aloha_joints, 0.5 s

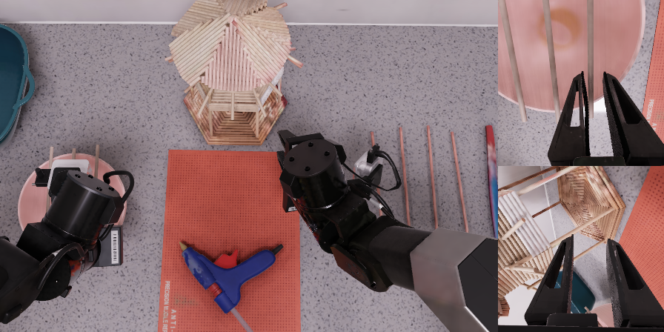R joints 39 117 -59 -27 -18 111, 414 -54 96, 74 27 -62, -64 -1 -77, 26. L joints -31 98 -51 18 15 -28, 294 200 91, 37 0 -93, 1 -100 1, 17. Camera 149 7 857, 30 -2 -95, 0 -100 2
[-0.545, 1.703, -0.898, 0.312, 0.256, -0.490, 0.18, 0.682, 2.051, -1.030, -0.475, -0.309, 1.939, 0.27]

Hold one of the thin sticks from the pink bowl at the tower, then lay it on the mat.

[-0.541, 1.712, -0.875, 0.286, 0.262, -0.483, 0.00, 0.682, 2.051, -1.030, -0.475, -0.310, 1.939, 0.26]
